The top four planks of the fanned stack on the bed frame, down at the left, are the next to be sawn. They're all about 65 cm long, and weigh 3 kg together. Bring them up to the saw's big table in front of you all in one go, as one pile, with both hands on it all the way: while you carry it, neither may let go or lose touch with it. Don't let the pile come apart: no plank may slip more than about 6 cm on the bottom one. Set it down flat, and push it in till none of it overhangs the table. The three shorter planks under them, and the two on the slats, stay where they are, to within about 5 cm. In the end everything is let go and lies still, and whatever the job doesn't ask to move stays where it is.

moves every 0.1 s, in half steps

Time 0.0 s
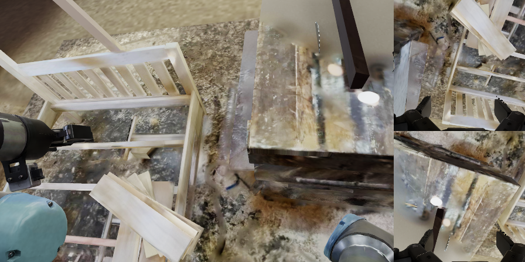C553 R586607353495588547401500489087 L404607332495587548401502488088

R492510501498498502500 L497510504499498504500
R486520500499496506500 L493520507499496506500
R480528501497496508500 L489528509497496510500
R480528501499496508500 L489528509499496510500
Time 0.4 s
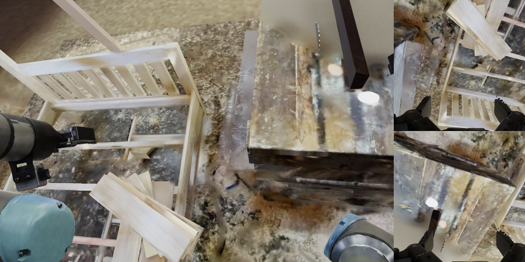C553 R584610353491588546401497487087 L403610333491588547401497486088

R478528501497496508500 L489526511499496510500
R478528501499496508500 L489528511499496510500
R478526501497496508500 L489526509499496510500
R480528501497496508500 L489528509499496510500
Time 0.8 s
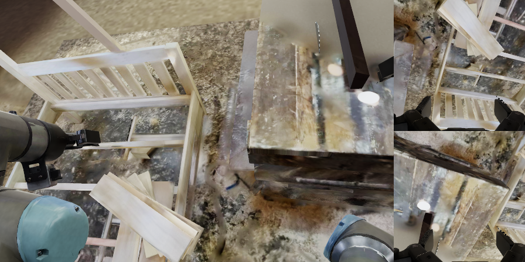C553 R580615354486588545401492485087 L401615335484587547402491483088

R480526501497496508500 L491526509499496508500
R480528501499496508500 L491524509499496508500
R480528501499496508500 L491526509499496510500
R480528501499494508500 L489526511499496510500
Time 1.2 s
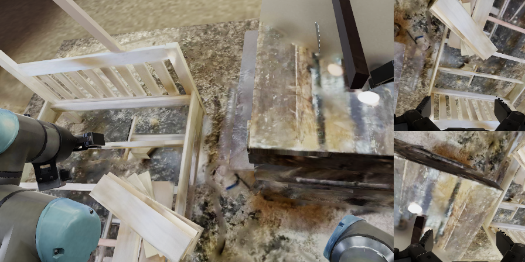C553 R576620354480588544402486483087 L399620337478586546403485481088

R478526501497494508500 L489526511499496510500
R478528501497496508500 L489526509499496510500
R478528501497496508500 L491528509499496510500
R480528501499496508500 L491526509499496510500
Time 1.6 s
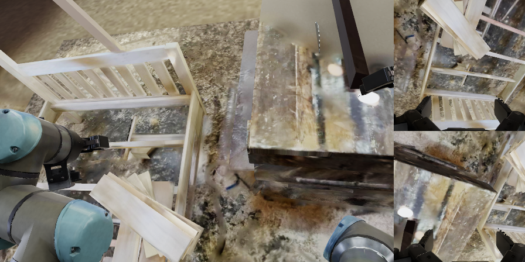C553 R573624354475587542404481480087 L397625338471585544405479479088

R480526499499496508500 L491524509499496510500
R480528499497496510500 L491524509499496510500
R480526499497496508500 L491526509499496510500
R478526501497496508500 L491526509501496510500
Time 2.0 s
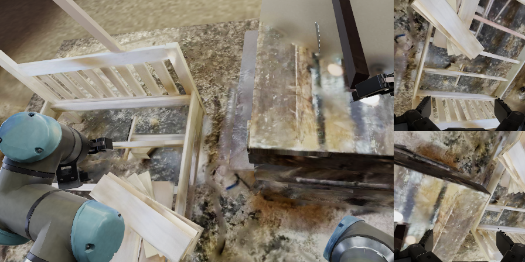C553 R570628353469586540405476479087 L396628339465583543406473477088

R478528501499496508500 L491526509501496510500
R478528501499496510500 L491526509499496510500
R480528499499496510500 L491526509499496510500
R482526500497496508500 L491524509499496510500
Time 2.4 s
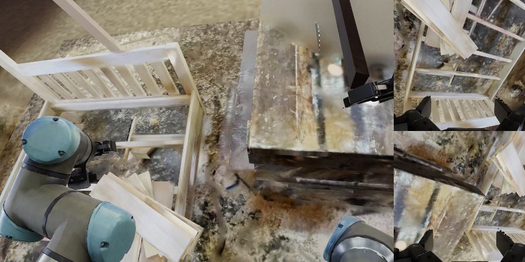C553 R566634353463585538407470476087 L394634341458580542409467474088

R480526501497496508500 L491524509501496510500
R478526501497496508500 L491524509499496510500
R478528499499496510500 L491526507499496510500
R480528499499496508500 L491526507499496510500
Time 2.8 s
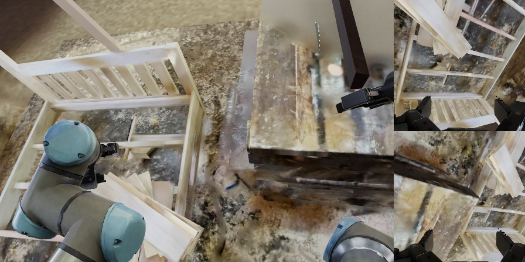C553 R562639353458583536410465475087 L392638342452578541412461472088

R480528499499494508500 L491526507499496510500
R480526501497496508500 L491526509499496510500
R478526501497496510500 L491526509499496510500
R478526501497496508500 L491524509501496508500
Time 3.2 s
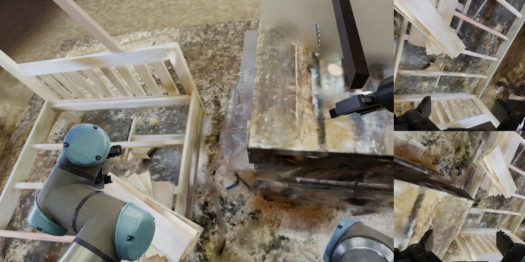C553 R558643353452581534412460473087 L390643344446575539416455470088

R478526499499496508500 L491524507499496508500
R480526499499494508500 L491524507499496510500
R480526499497496510500 L491526507499494510500
R480526499497496508500 L493524507499496510500
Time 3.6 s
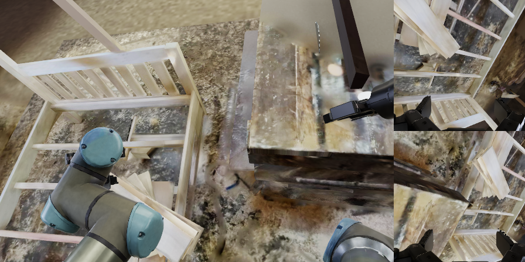C553 R555647353448579532415456471087 L389647345442572538419451468088

R478528499497496508500 L493524507499496510500
R478528499499494508500 L491524507499496510500
R478528499497494510500 L491526507501494510500
R480524499497496508500 L491524507501496510500
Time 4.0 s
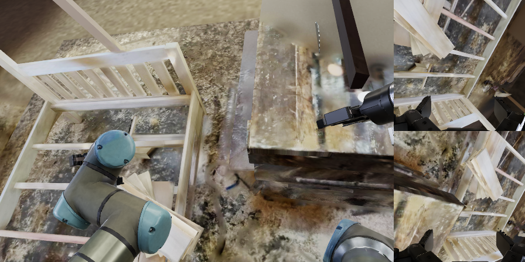C553 R551653353442576529419450469087 L387652346436568536424445466088

R480524499497496508500 L491524505499496510500
R480526499499496508500 L491522507499496510500
R478528499497496510500 L493524507499496510500
R478526499497496510500 L491524505499496510500
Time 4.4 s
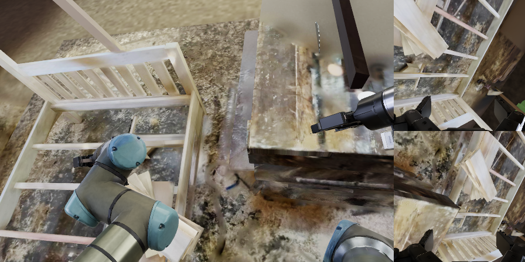C553 R547657352437573526422445468087 L385656347431564534428440464088

R478526499497496508500 L493524505499496510500
R477526497499494508500 L491524505499496510500
R477528497497494508500 L491524505499496510500
R479526497497496508500 L491524505499498510500
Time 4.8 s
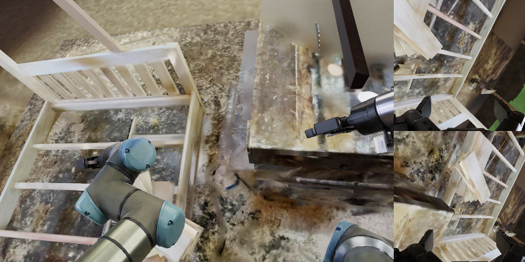C553 R544662352433570523427441467087 L384660348426559532433436463088

R479526497497496508500 L491522505499496510500
R479524497499496508500 L491524505499498510500
R479526497497494510500 L491524505501496510500
R479526497497496508500 L491524505501498510500
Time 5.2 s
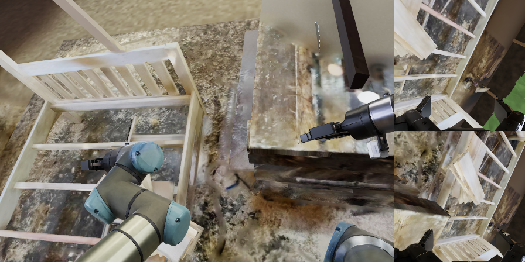C553 R540666351429567520431437466087 L382664349422554530438432462088

R477526497497496508500 L491524505501496510500
R477526497499496508500 L491524505499498510500
R477526497497496510500 L491524505499496510500
R479526497497496508500 L490522503499498510500
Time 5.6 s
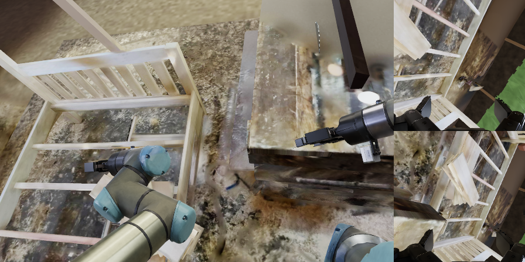C553 R536671351425563518435432465087 L380669350418549529443428461088

R479526495497496508500 L490522503499496510500
R479526495497494508500 L488522504499498510500
R479526495497496510500 L489524506500498512500
R477526495497496510500 L489524506502498512500
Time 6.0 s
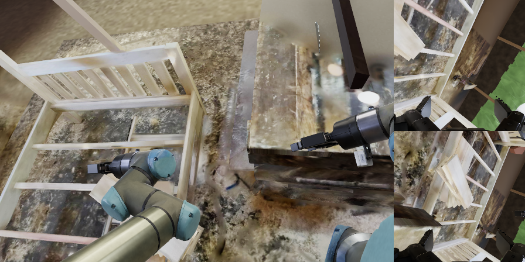C553 R533676350421559514440428465087 L378673350414544527449424461088

R479526495497496508500 L488524504502498512500
R477526495497494508500 L488524504501498510500
R479526495497496508500 L488524504499498510500
R479524495499496510500 L488524504499498510500
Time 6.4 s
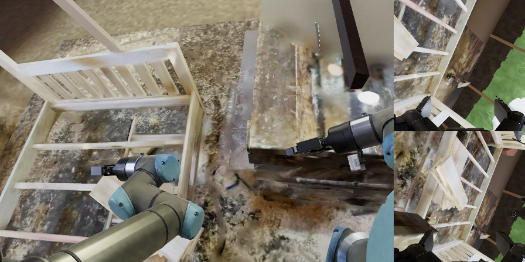C553 R529680349417555511445425465087 L376677351411538526454421460088

R479524493497496508500 L488524502499498510500
R479524493497496508500 L486522504499500510500
R477526493497496508500 L484524502501500510500
R479524495497498510500 L484524504502500512500
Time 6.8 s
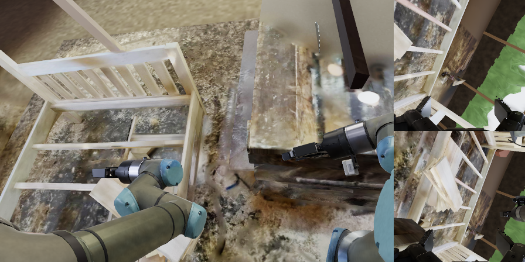C553 R525685348414551508450421465087 L374681351409532526460418460088

R477524493497496510500 L486524502502498512500
R479524493497496510500 L486524504500498512500
R477526493497496508500 L486524504499500510500
R479524495497498508500 L486524504499500510500
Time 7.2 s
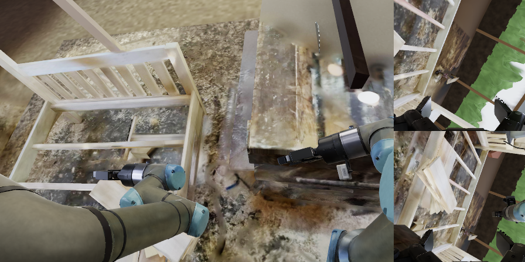C553 R522689347411546506455418465087 L371685352407525526466415460088

R477524493497498508500 L486524502501500510500
R479524493499498510500 L484524502501500510500
R477524493497496510500 L484524502499502510500
R479524493497498508500 L484526502499502510500
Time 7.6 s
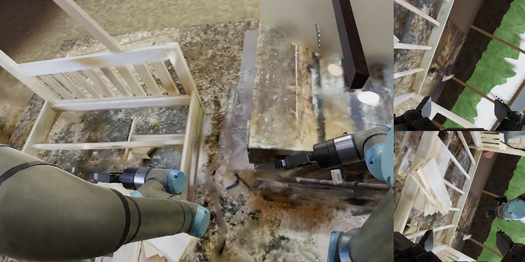C553 R518693346409541504460415465087 L369689352406520526470414459088

R477524493497498508500 L484526502500502512500
R479524493499498508500 L482526502502502512500
R477524493497496510500 L482524504501502510500
R479524493497498508500 L484524504501502510500
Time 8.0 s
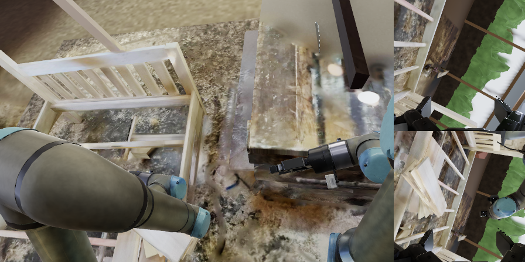C553 R514698344407536502466412466087 L366694353405513528476412460088

R479524495497498508500 L484524502499502510500
R479524493499500508500 L484524502499502510500
R477524493497498510500 L482526502499504508500
R477522493497500510500 L482526502501504508500
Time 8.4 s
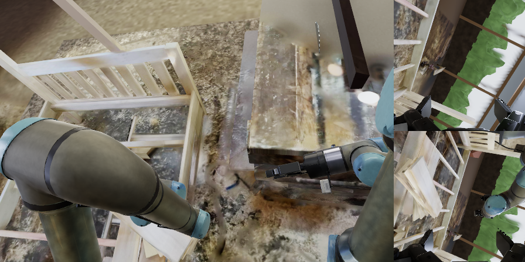C553 R510702343405530501471410468087 L363699353405507530481410460088

R477522493497498508500 L482526502499504510500
R479524493499500508500 L482526502499502510500
R477524493497498508500 L482526502501504510500
R479524495497500508500 L482524502501504508500
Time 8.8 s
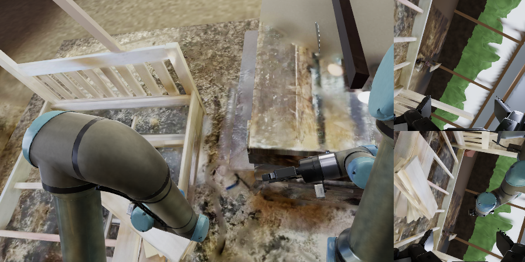C553 R506706342403525500476408469087 L360703353405501532486409461088

R479522493497500508500 L482524502501504508500
R479524493499502508500 L482524502499506506500
R477524493499500508500 L482526502499506506500
R477524493499500508500 L482524502499508504500
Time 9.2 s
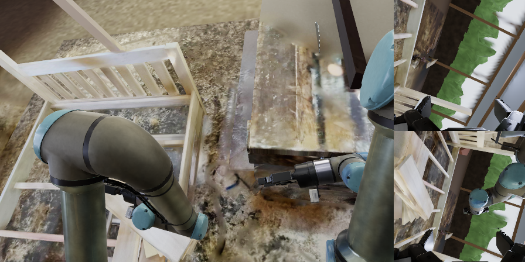C553 R503710341402521500481407470087 L357708353406496534489408462088

R477524493497500508500 L482524504499506504500
R479524493497502508500 L482524502501506506500
R477524493497502508500 L482526502501506508500
R479524495499502508500 L482526500499506508500
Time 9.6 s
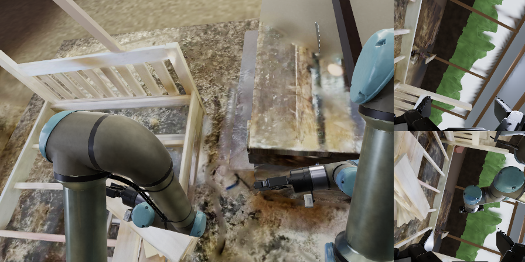C553 R499714339401516500485405471087 L354712354407493537491408462088

R479524495499500506500 L482524502499506506500
R479524495499502506500 L482524502499506504500
R479524493497502506500 L482526500499506504500
R477524493497502508500 L482526500499506504500
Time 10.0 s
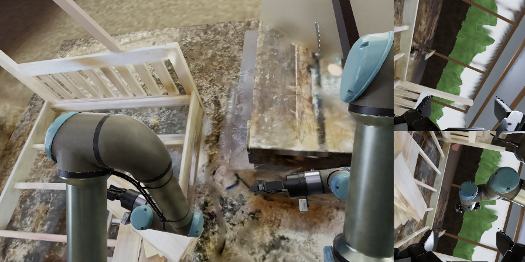C553 R495718338401512501488405473087 L351716354409491541493407463088

R479524493499502506500 L482528500499506506500
R477524493499502506500 L482526502501506506500
R479526493497502506500 L482526502499506506500
R479524493497502506500 L484524502499506504500
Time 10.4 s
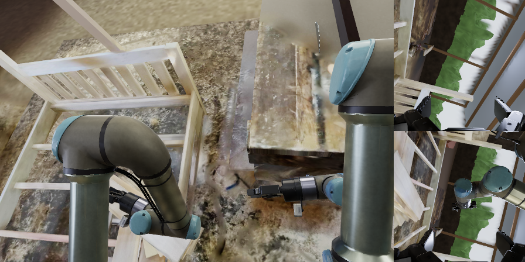C553 R491723337400507502492404474087 L348721355412487545495407464088

R481524492499504506500 L484526500499506504500
R479524493499504504500 L484528500499506504500
R479526493497504506500 L482528500499508504500
R479526493497502504500 L482526502498508502500
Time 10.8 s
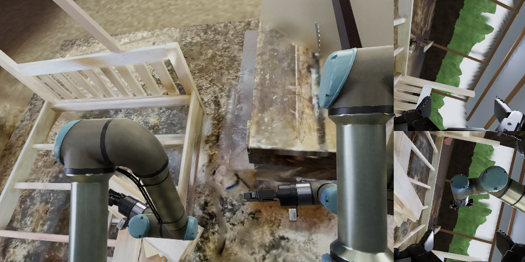C553 R488727336400504504495403476087 L345726355414486549496406465088

R479526493499504506500 L482526500498508502500
R479526491499504504500 L484528500499506504500
R479526493497504506500 L484528500499506504500
R481524492 L484526500499506504500
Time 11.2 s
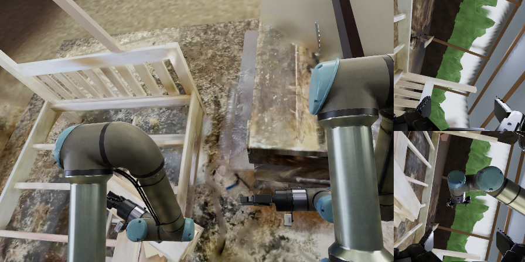C553 R484732334400500506498403477087 L342730355417484553496406466088

R479524495499504504500 L484526500498506502500
R481526492498504502500 L484528498498508502500
R479526493498506502500 L484528500498508502500
R481526492498506500500 L484528500498508502500
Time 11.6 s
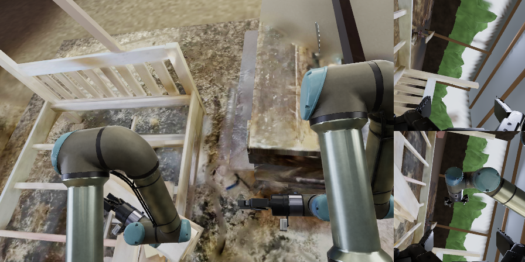C553 R481737333400498509500402478087 L339735355419484557496406467088

R479524495498506500500 L484528500498506502500
R481526494498504502500 L484528500498508502500
R479526493499504504500 L484528500498508502500
R481526492499504504500 L486528500498508502500
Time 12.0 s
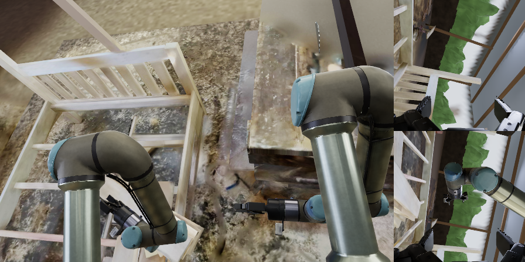C553 R477741332401496512501402479087 L336740355423483561496405469088

R481526494498504502500 L486528500498506502500
R483528494498504502500 L486528498496506502500
R481528492498506502500 L484528498496508502500
R481528492498506502500 L484530498498508502500
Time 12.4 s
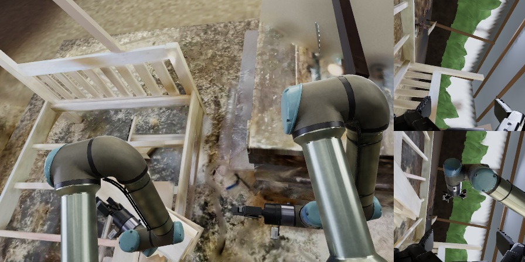C553 R474746331401495515502402480087 L334744355426483565496405470088

R481528492498506502500 L484530500498508500500
R483528492 L486530500498508500500
R483528490496504502500 L486528498498508500500
R483526494 L486528498498508502500
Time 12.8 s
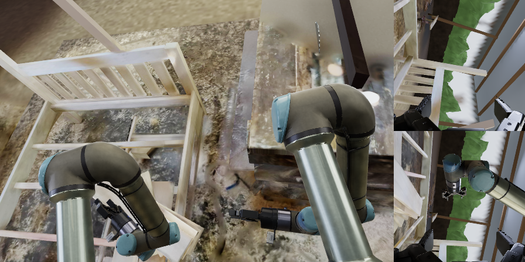C553 R471750330402494517503402481087 L331749355429483569495404472088

R483528492496506502500 L486528498498506502500
R483528494 L484528500498508502500
R483530492498506500500 L484528498498508502500
R483528494498506500500 L484528498498508500500
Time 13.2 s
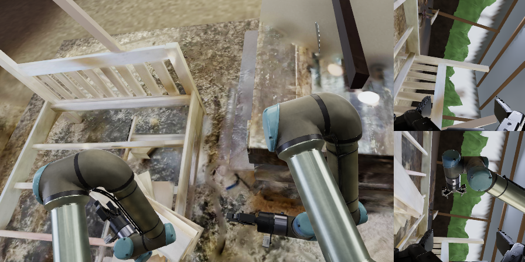C553 R468755329402494521503402482087 L329754355433483572495404473088

R483528492498506500500 L486530498498508500500
R483530492498506502500 L486530500498508500500
R483530492 L486530498498508502500
R483528492498506502500 L486528498498508502500
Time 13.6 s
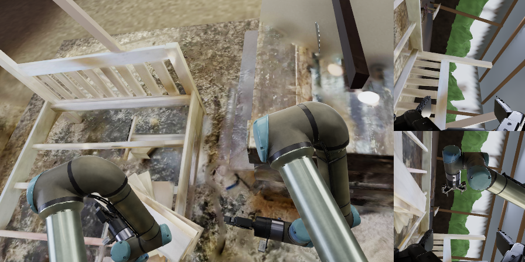C553 R465760327403493524503401483087 L326759355437483576495404474088

R483526492 L486528498498508502500
R483528492498506500500 L486528498498508502500
R485530494498506500500 L486528498498508502500
R485530492498506500500 L483528496498508500500
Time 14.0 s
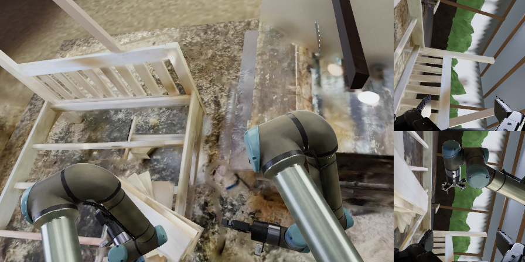C553 R462765326404493528503401484087 L324764354441483579495403476088

R485530492498506500500 L484528498498508500500
R483530492 L484530498498508500500
R483530494498506500500 L486530498498508502500
R483528494 L485528496498508502500
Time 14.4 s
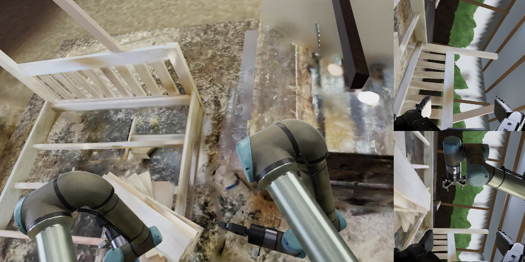C553 R459770325405493530503401485087 L321768354445484582494403477088

R485528492498506500500 L485528496496508502500
R485530492500506500500 L485528496496508502500
R485530492498506500500 L484528498498508502500
R483530492498506500500 L484528498498508502500
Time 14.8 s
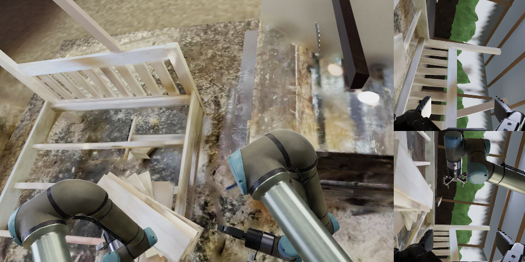C553 R456775324406493534502401485087 L318773354450484585495402479088

R483530492 L483530496498510502500
R483530492500506500500 L485530496498510502500
R485530494500506498500 L485530496498508502500
R485528492498506498500 L486526498498508500500
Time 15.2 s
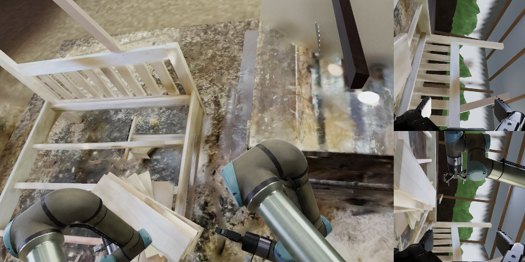C553 R453779323407493537502401486087 L316777353454484588495402480088

R485530492498506500500 L485526496498508502500
R485530492 L485528496498508502500
R485530492500506500500 L485530496498508502500
R485528492498506500500 L483530496498508502500
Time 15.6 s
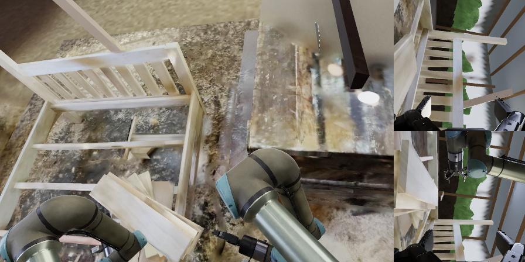C553 R450785322409493540501401487087 L313783353460485590495402481088

R483530490498506500500 L483528494498510502500
R483530492498506500500 L485530496498510502500
R483530492 L485528496498510502500
R485528492500506498500 L487528496498508502500
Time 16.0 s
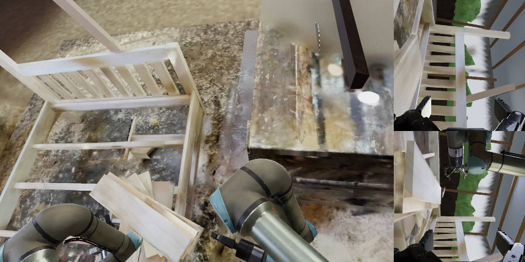C553 R447790321410493544501401487087 L310787352466485593495402482088

R487528492500506500500 L485528496498508500500
R485528490498508500500 L487530496498508500500
R485530490498506500500 L485530496498510502500
R485530490498506500500 L487530496498510502500
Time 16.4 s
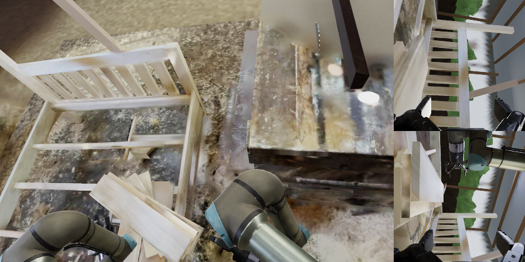C553 R444795319412494547501401488087 L308792352471486595495401484088

R487530490500506500500 L485528496496510502500
R485530490500506500500 L487530496498508502500
R485530490498506498500 L485530496498508502500
R485530492 L487530496498508502500
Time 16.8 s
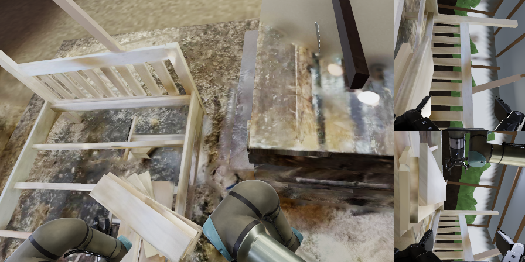C553 R441800318414494551500401488087 L305797352477486596496401485088

R487530490498506500500 L487528496498508500500
R487530490500506500500 L489528495498510502500
R486530488500508500500 L490530497498510502500
R487530490500506500500 L488532498498510502500
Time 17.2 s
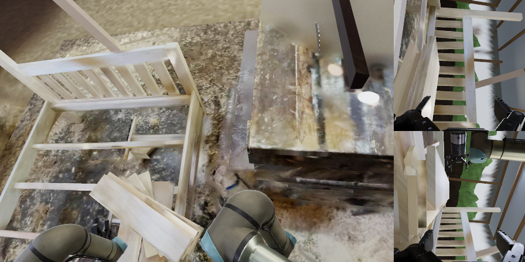C553 R438805316416494554500401489087 L303802351483487598497401486088

R487530490498508500500 L488532498498508502500
R487530490498506500500 L488532498498510502500
R486530488498508500500 L490530497496510502500
R489530489 L490530497498510500500
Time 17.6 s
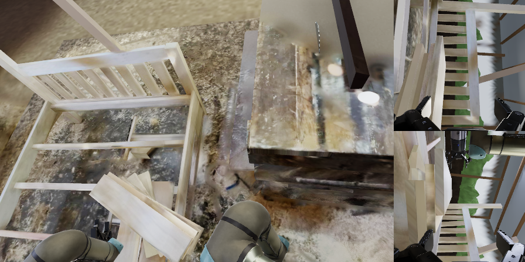C553 R436810315418494558500401489087 L301807351489488599497401488088

R493520491 L494520497
R495518495500504498500 L496518497500504500500
R493518493500506500500 L498518496498504502500
R491522491500506500500 L494522497498506502500
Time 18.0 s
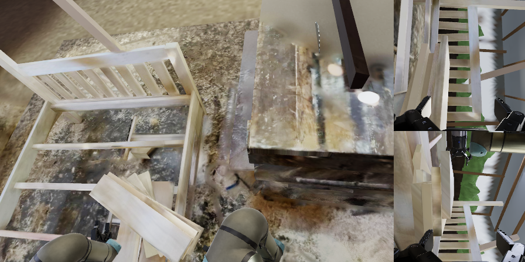C553 R434813314420494560499401489087 L300810351492489599497401489088

R493520491498504500500 L496522499498508502500
R493518493498504498500 L496520499498506500500
R493516495 L496518499498506500500
R495516495500504500500 L496516497
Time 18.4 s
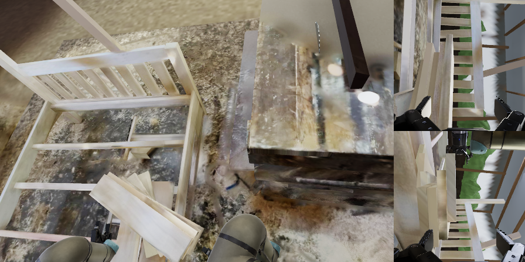C553 R433816313422495562499400490087 L299814351496490599498401490088

R495514495 L496514497500504502500
R495514495500504500500 L498514498
R497512494 L498512498498504500500
R497510494500504500500 L498510498
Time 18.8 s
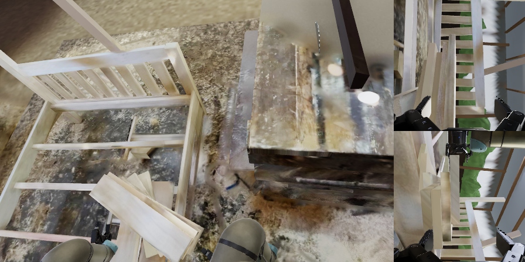C553 R432817312423495563499400490087 L299815351498490599498401490088

R498510496 L498510498498504500500
R498510496 L498508498
R499510496 L498510498
R499508496500502500500 L500508498500502500500
